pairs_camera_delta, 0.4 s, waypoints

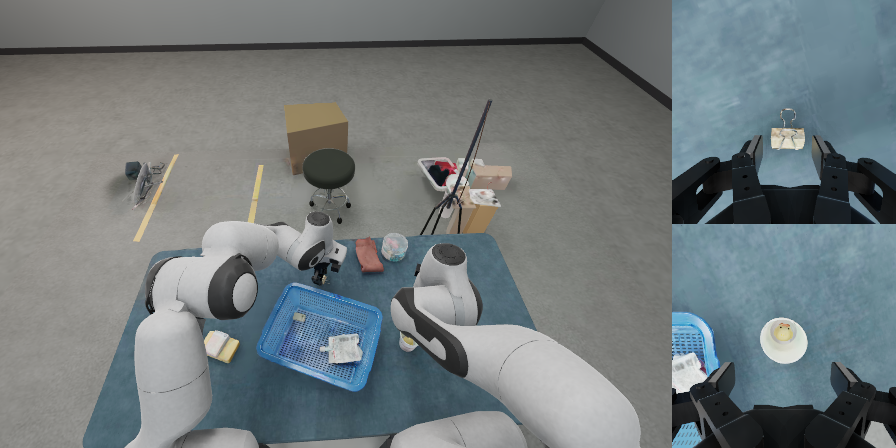R 237 274 932, 0 65 76, 95 25 -21, 85. L -53 196 1210, 0 65 76, -30 73 -62, 44. Camera 1082, 0 -64 -77

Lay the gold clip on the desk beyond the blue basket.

R: position x=+0 y=+0 z=+0 rotation rx=+0.0 ry=+0.2 rz=+0.0 grip=+1 | L: position x=+1 y=-15 z=-18 rotation rx=+0.5 ry=+0.1 rz=+0.1
